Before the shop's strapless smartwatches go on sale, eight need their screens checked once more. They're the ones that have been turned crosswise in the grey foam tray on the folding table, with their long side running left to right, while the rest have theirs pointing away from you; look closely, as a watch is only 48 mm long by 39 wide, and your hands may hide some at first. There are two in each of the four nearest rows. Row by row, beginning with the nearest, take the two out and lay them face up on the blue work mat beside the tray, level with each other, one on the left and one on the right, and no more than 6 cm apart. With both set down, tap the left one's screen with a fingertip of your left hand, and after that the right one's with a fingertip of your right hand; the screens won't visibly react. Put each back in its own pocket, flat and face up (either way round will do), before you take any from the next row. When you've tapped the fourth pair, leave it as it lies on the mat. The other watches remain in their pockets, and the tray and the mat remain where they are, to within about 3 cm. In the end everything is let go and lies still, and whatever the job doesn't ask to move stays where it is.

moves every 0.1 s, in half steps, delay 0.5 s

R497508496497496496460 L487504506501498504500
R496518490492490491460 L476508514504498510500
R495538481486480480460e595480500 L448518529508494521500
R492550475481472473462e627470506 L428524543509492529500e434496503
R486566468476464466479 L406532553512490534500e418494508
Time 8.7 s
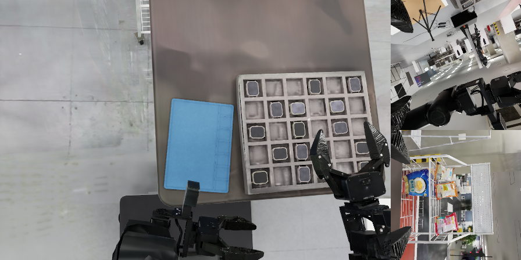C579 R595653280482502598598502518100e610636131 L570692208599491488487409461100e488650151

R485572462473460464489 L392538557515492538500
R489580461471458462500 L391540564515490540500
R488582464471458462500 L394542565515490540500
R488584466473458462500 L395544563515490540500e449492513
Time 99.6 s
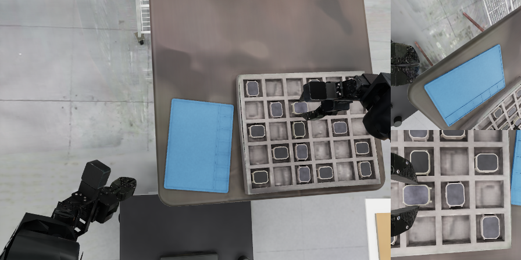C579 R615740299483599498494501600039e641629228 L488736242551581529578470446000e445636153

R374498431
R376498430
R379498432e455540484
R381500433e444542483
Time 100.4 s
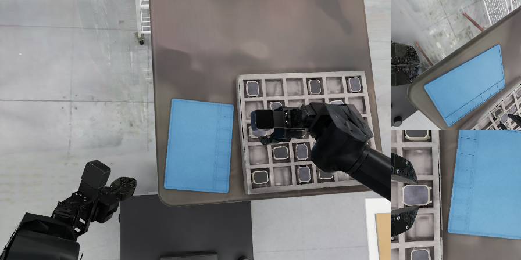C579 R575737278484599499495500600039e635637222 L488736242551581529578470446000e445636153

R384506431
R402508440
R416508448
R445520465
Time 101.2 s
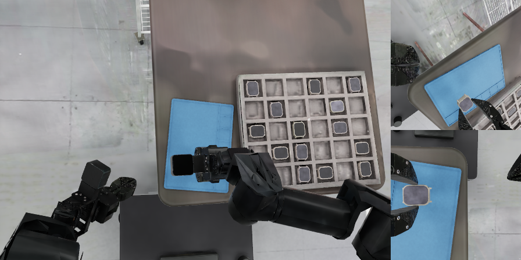C579 R529738253483598499494500600039e606649218 L488736242551581529578470446000e445636153

hold
hold
R500518502
R503534504
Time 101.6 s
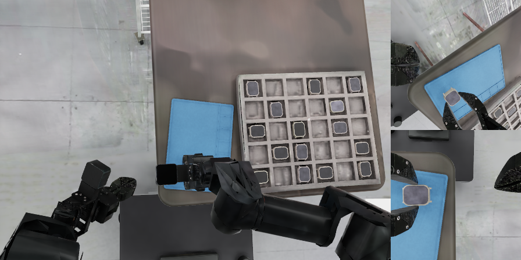C579 R524742250483599499494500600039e600650215 L488736242551581529578470446000e445636153

R506536499
R504532497
R500522498498500500505
R502516498
R500508502500500500514
R500502498500500500505
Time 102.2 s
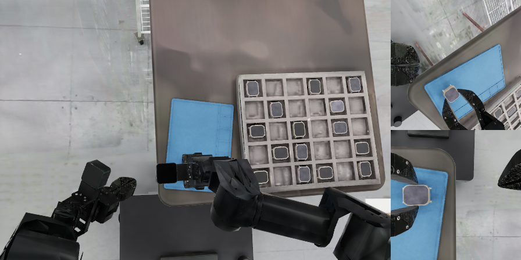C579 R525747250483599499494500600039e599650214 L488736242551581529578470446000e445636153

R500488498e506494513
R500474498e513492518
R514454512
R526446512
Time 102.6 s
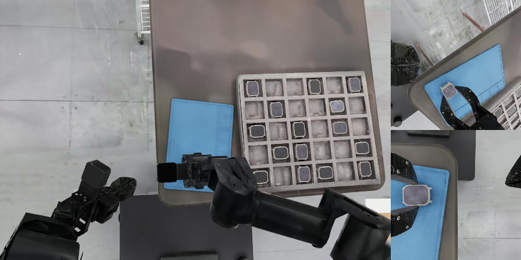C579 R525750250483599499494500600041e598650214 L488736242551581529578470446000e445636153

R555454527504500497500
R577462535503498495500
R603480545503500495500
R612488551505500495500
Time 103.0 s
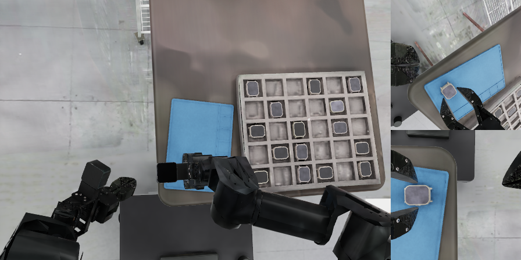C579 R526745250483599498494501600044e602649217 L488736242551581529578470446000e445636153

R620494550505500495500
R617492553503500495500
R621494552503500495500
R619494554505500495500
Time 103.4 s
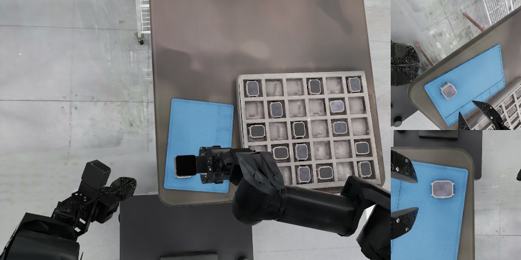C579 R541738257486599500494499600044e615646220 L488736242551581529578470446000e445636153

R621496552503502493500
R619496554503502493500
R623498556505502493500
R627500553505502495500
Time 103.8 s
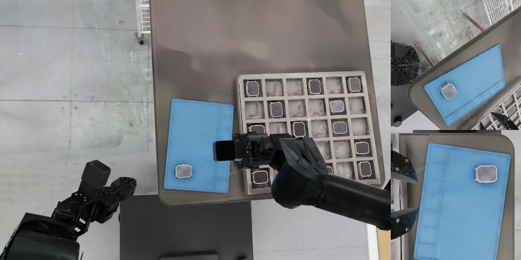C579 R566737267489599502493497600044e631640221 L488736242551581529578470446000e445636153

R625500553503502495500
R627500555503502493500
R627500555505502493500
R629502553505502493500
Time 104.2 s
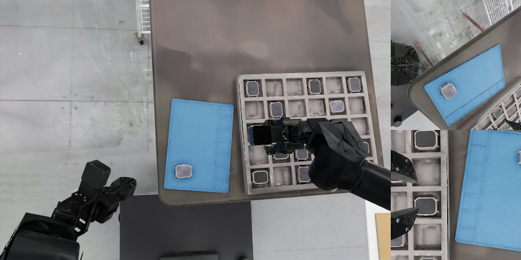C579 R591737277494600505493495600044e644633220 L488736242551581529578470446000e445636153

R629502553503502493500
R631500554503504493500
R618500548503504493500e492498514
R605502541503502493500e485502517
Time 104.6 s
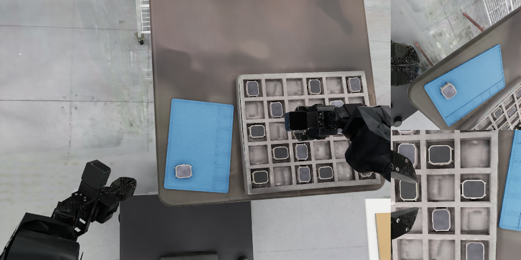C579 R615738288497600507493493599044e651627220 L488736242551581529578470446000e445636153

R566512527
R550516518
R526516510
R517516503
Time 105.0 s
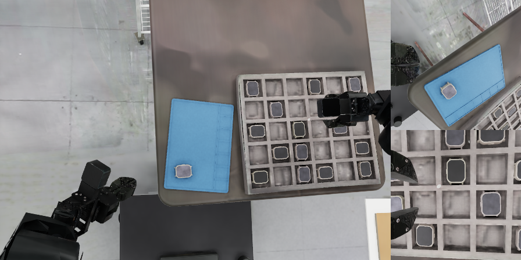C579 R641738298501600510493491599044e652624222 L488736242551581529578470446000e445636153

R506510501
R504502499
hold
hold
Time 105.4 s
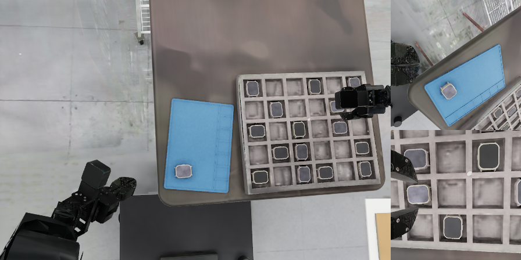C579 R650741303502599510493490599044e648625225 L488736242551581529578470446000e445636153

hold
R498504500502498498500
R494506501502494498500
R493514497
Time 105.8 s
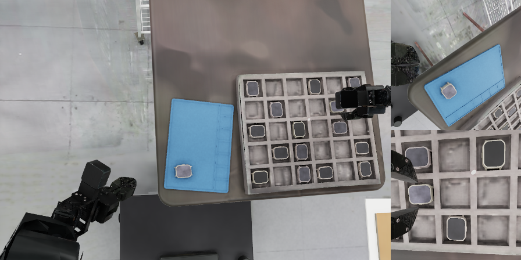C579 R651742303502599510493490599044e647626226 L488736242551581529578470446000e445636153

R496522499
R500518500
R502512502
R503506504500500500484
R500502502500500500484
R500484502500500500488
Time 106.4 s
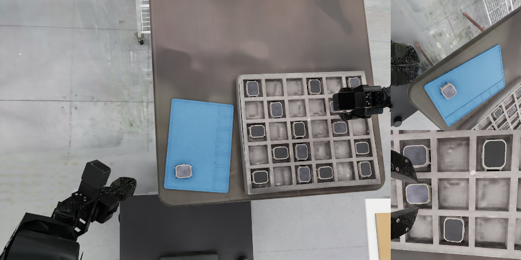C579 R650744303503599511490489599044e645626227 L488736242551581529578470446000e445636153

R500468500500500500490
R489464496500500500490
R476468492500500502490
R446480481
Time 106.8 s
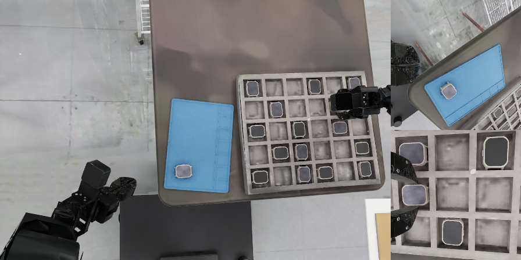C579 R650746303503599511490489599039e644627228 L488736242551581529578470446000e445636153

R428490470
R392498452
R374496443
R363496439
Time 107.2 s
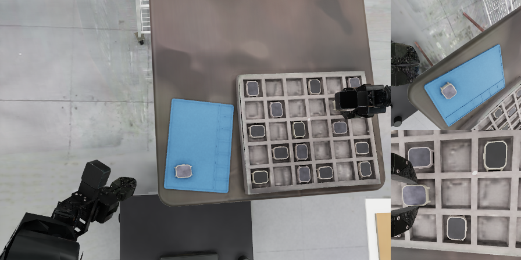C579 R649739302503599511491490599039e649625224 L488736242551581529578470446000e445636153

R365498436
R365500434e469542483
R367502436498500502490e457548487
R367502436
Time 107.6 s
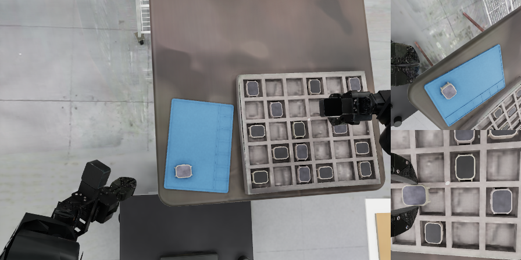C579 R632738294504599511492489599039e652626219 L488736242551581529578470446000e445636153

R369500437
R369502434
R371504435
R373504437
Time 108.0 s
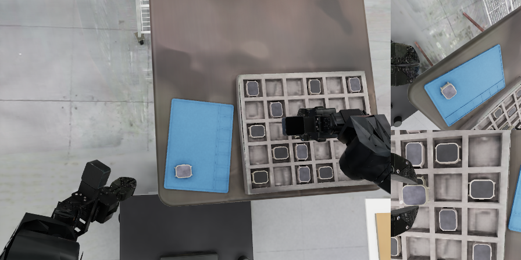C579 R606737282504599511492489599039e647633216 L488736242551581529578470446000e445636153

R373506435
R375506436
R378506438
R395508445498500498490e401526479
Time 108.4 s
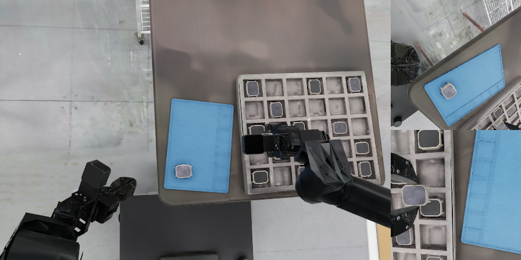C579 R580737271503599511492489599039e634641217 L488736242551581529578470446000e445636153

R408508451e410522471
R442524459
R461530476
R488522488
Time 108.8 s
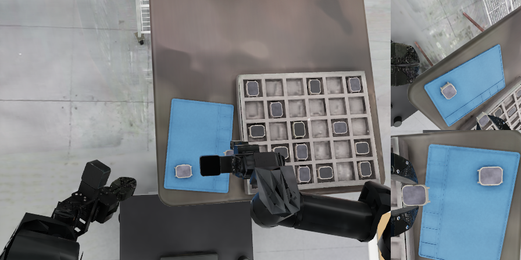C579 R553737258502599511492489599039e616648217 L488736242551581529578470446000e445636153

R495506495
hold
hold
hold
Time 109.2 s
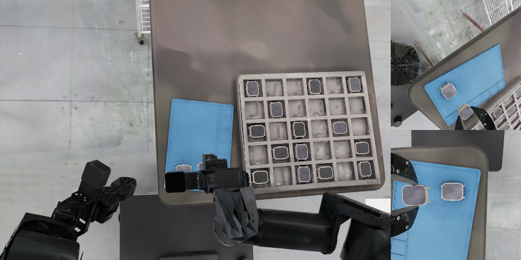C579 R539741251503599511492489599039e601651213 L488736242551581529578470446000e445636153

hold
R500520498
R500538498
R503538495
R504532497
R502522500500502500505 L512496500
R502514498 L522492500
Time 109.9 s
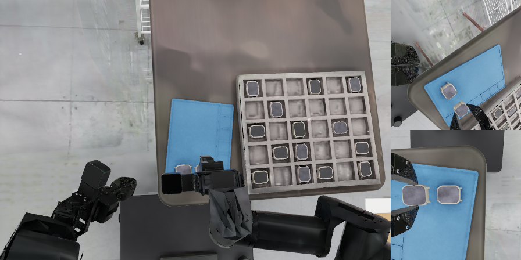C579 R538743251503599511492489599039e599652211 L488736243551581529578470446000e445636153

R500506498500500500514 L550492497
R500502500500500500505 L572494496
R500488500 L597494495
R500474500 L606494500
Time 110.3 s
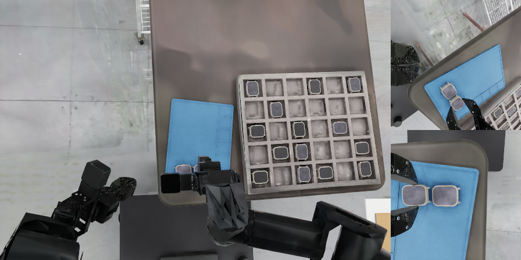C579 R538750250503599511492490599039e597652208 L488735243550581529579471446000e446636153

R498470502495498517500 L599498499
R498476502487498533500 L587500501
R505476505484500535500 L561522500
R499474504484500537500 L543540501
